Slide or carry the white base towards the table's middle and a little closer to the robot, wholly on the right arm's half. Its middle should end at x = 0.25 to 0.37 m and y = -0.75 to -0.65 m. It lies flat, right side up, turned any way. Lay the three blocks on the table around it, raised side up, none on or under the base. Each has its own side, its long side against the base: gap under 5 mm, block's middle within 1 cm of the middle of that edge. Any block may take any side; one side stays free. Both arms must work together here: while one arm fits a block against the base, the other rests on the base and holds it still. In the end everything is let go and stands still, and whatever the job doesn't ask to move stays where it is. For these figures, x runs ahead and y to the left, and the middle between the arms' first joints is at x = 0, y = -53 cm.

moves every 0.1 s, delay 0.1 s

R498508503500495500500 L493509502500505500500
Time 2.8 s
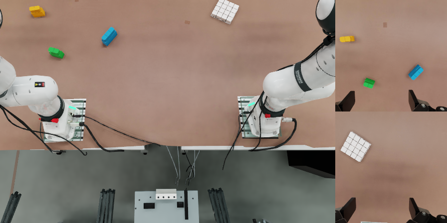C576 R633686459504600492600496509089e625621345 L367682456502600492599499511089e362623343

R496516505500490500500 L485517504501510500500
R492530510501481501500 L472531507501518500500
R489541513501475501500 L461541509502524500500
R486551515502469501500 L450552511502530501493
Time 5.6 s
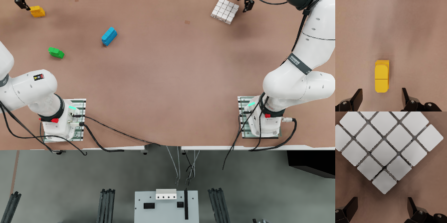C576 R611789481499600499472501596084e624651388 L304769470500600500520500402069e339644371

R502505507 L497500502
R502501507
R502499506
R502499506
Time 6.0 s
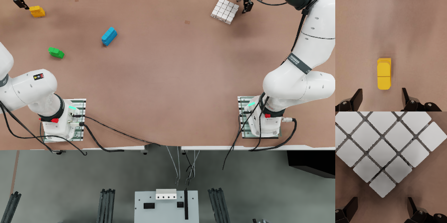C576 R611791482499600499472501596084e624652389 L303769471499600500518501402069e338644371

R502499506
R501500505
R500500503
R499501502
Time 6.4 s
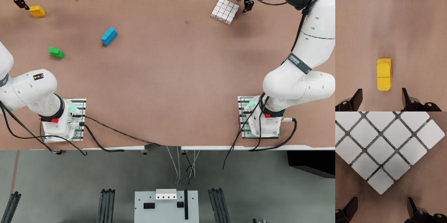C576 R612791483500600500471500596084e624652389 L303769471500600500518500402069e338645372

hold
hold
hold
hold
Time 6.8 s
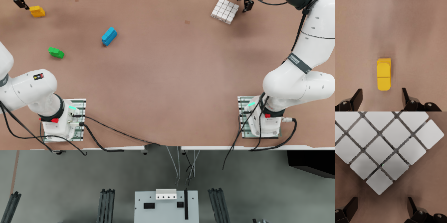C576 R611791484499600500470500595084e624653389 L303769471500600500518500402069e338645372

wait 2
R497499498 L503508500
R493499497 L505518501
R488499494 L507529502
R485498492 L509537504
R481498488 L509539506
R479498485 L508538507
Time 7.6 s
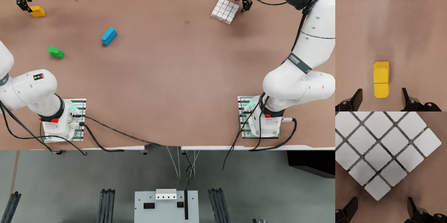C576 R608791483498600500469500595084e624653389 L304775470500600498517498401069e337647374

R476499483 L505526507
R475498482500503498500 L502514507502497501500
R477497483500503498500 L500505507502497501500
R478495485500502498500 L499500506502497501500
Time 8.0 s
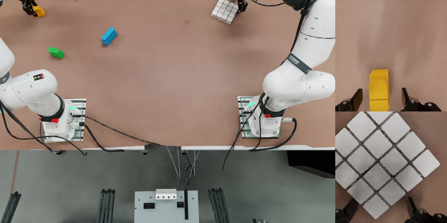C576 R600792481498600500467500594084e621653389 L306784470501600498516498401069e337651377

R480495488500498498500 L499499506502497501500
R479495491500494498500 L500500504502497501500
R477496493500491498500 L500501504502498501500
R474496495500488499500 L500501502
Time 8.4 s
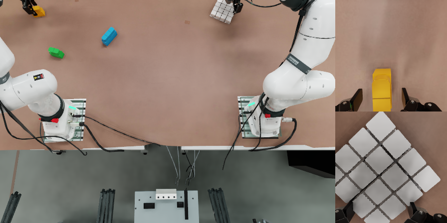C576 R594792480499600500462500592084e619653389 L306783472500600500517500402069e337651377

R471497496500486499500 L501502500
R470499497499485499500 L501502499
R469500497499484499500 L501502498500500500460
R469501496499484499500 L500501498500500500460
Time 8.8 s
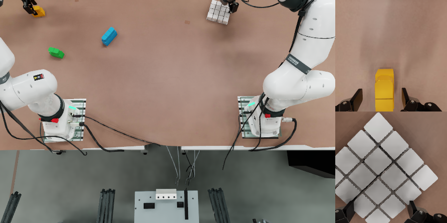C576 R585791480498600501449498586084e617653389 L306783472500600500518500402069e337651377

R468502494499484498500 L500501498500500500460
R468502492498484498500 L500500498500500500460
R468501490498484498500 L500500498500500500464
R467501488498484498500 L500500498499500500468
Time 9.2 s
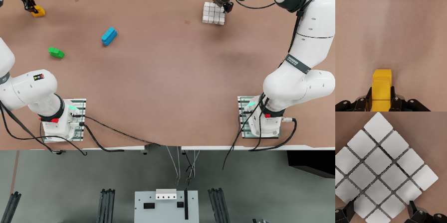C576 R575791478498600501435498576084e614654389 L306783472500600500518500402031e337651377

R468501486498484498500 L500500498499500500468
R468501483498484498500 L500500498499500500468
R468500481498484498500 L500500498
R468500479498484498500 L500500498
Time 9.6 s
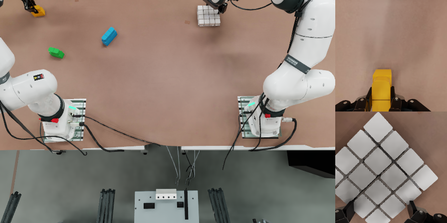C576 R565791475498600501423498564084e612654389 L306783472500600500518500402031e337651377

R470499475498484498500 L500500498
R471499472498485498500 L500500498
R474499469498486498500 L500500498
R476499466498486498500 L500500498
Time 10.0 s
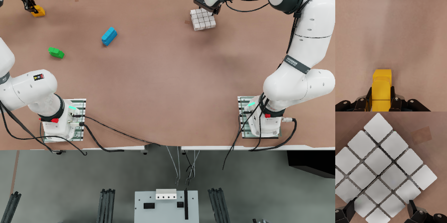C576 R556791471498600501415498553084e609654389 L306783472500600500518500402031e337651377

R479498463498487498500 L500500498
R480497461499487497500 L500500498
R483496459499488497500 L500499498
R484494457500488498500
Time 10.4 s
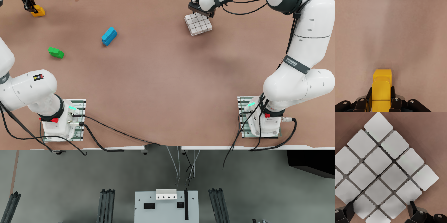C576 R547792463498600499408499540084e607654388 L306783472500600500518500402031e337651377

R486493456500489498500
R489493456500490498500
R491493455500491498500
R493493454500492498500
